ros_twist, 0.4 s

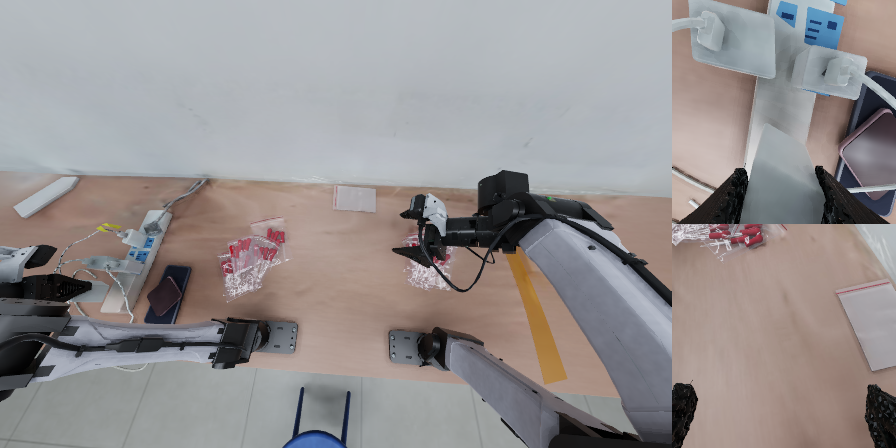R 248 -123 162, 20 76 -62, 97 -26 -1, 93. L 78 626 118, 29 -2 -96, 23 -97 9, 37. Camera 71 16 573, 42 4 -91, 7 -100 -1

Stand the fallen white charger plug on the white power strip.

right_twist: {linear: {x: 0.000, y: 0.000, z: 0.000}, angular: {x: 0.00, y: 0.00, z: 0.00}}
right_gripper: {position: 0.094}
left_twist: {linear: {x: -0.002, y: -0.001, z: -0.032}, angular: {x: 0.00, y: 0.00, z: -0.01}}
left_gripper: {position: 0.031}
